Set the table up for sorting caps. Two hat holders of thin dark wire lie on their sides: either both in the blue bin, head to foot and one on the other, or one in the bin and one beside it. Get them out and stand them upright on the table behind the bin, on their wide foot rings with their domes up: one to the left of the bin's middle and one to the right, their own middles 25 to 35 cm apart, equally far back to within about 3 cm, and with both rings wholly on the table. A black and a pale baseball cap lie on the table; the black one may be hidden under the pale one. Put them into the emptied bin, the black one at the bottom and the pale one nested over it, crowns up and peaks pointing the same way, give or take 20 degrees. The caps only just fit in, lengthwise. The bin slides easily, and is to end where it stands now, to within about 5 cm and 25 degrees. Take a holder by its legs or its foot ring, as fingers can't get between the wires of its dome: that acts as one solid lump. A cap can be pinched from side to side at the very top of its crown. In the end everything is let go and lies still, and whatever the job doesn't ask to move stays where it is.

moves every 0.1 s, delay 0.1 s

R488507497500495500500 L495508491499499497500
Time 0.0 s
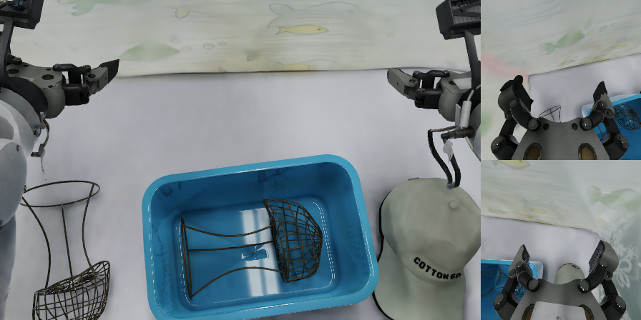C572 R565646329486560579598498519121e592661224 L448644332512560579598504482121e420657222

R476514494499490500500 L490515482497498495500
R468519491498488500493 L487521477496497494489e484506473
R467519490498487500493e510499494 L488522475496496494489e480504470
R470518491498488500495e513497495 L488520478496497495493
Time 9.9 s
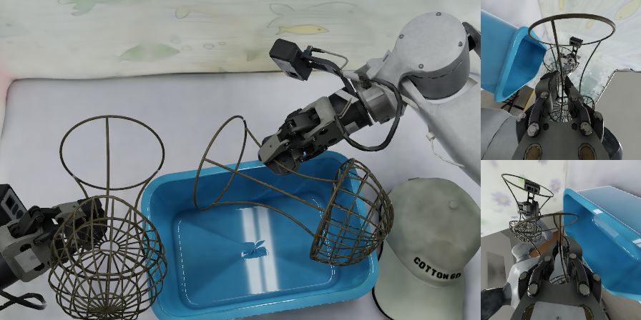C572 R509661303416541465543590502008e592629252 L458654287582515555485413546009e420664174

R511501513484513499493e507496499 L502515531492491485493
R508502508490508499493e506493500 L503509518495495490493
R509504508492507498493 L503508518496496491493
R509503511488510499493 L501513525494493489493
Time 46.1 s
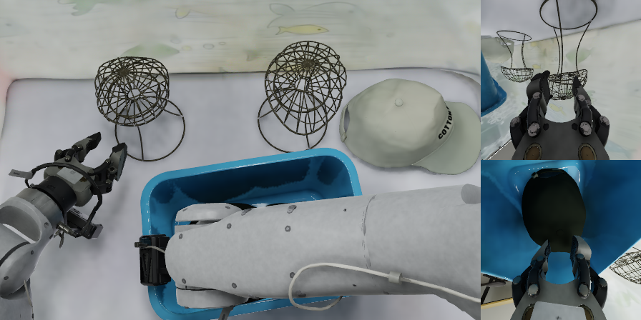C572 R494691278507598519491481598041e554584257 L447695323546544577414501551040e424667191

R517460520500502501500e531482498
R524469526501503502500e536489500
R526480526501503503500
R528485524500503502500
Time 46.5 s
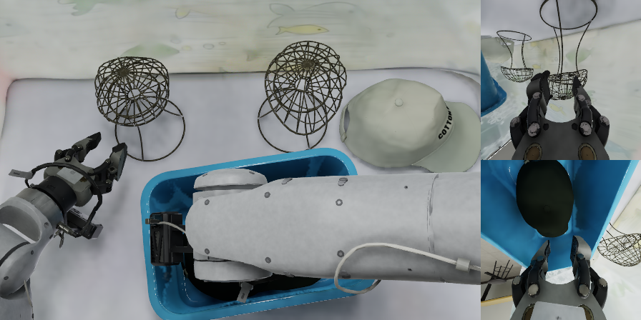C572 R501679284506598518493482598041e563578257 L447695323546544577414501551040e424667191

R518490517
R518494518500503501500
R524495522
R531494528501503502500
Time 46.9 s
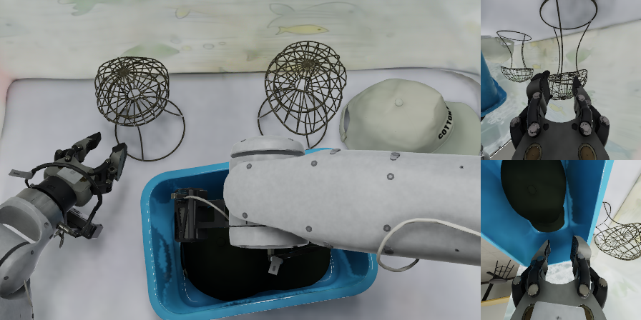C572 R509676290505599516495484599041e571577256 L447695323546544577414501551040e424667191

R520496519501503502500e520504499
R520497518500503501500e519506499
R524498520499503502500
R530497527500504502500
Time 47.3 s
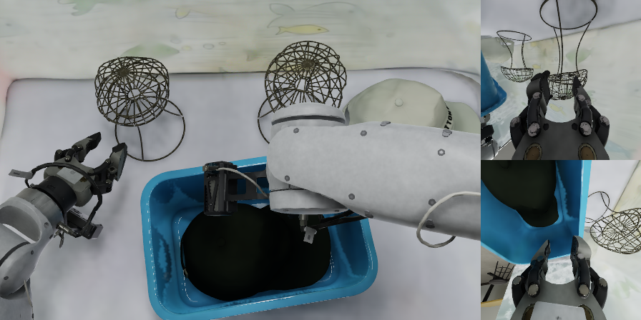C572 R518675297503599516498484599041e579578256 L447695323546544577414501551040e424667191

R521499518501503501500
R521499517501503501500
R525499520500502502500
R533500526500504501500
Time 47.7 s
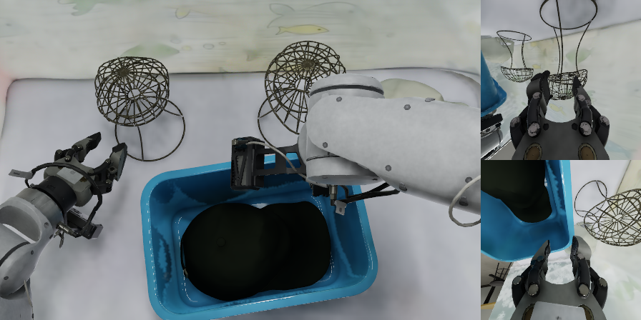C572 R527675305502599515500485599041e584579255 L447695323546544577414501551040e424667191

R521500517500503501500
R521500516500503501500e513509499
R526499520e516511498
R533499525500504502500
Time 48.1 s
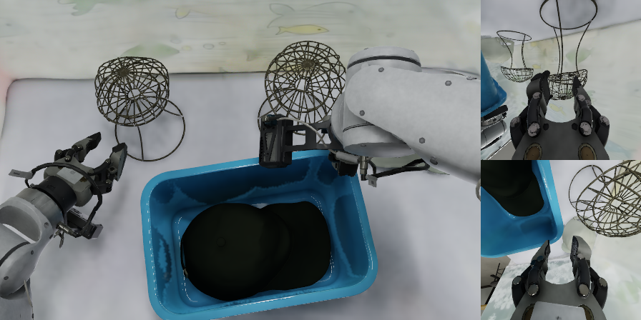C572 R536675312501599514503486599041e589582255 L447695323546544577414501551040e424667191

R520499516500503502500
R521500516501503501500
R526501519500503501500
R535501523500504501500
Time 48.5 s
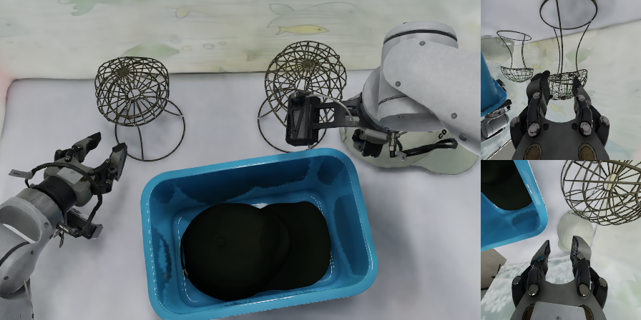C572 R545676318499599514506486599041e593584254 L447695323546544577414501551040e424667191

R523500515501503501500
R522502514501503501500
R526503518500503502500
R535504523500504501500
